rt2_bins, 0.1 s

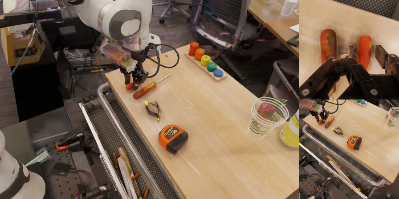R 452 207 18, -16 -5 -99, -31 95 0, 39. Camera 234 -357 595, 31 59 -74, 89 -46 0

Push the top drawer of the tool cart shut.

0 128 129 139 128 128 127 139
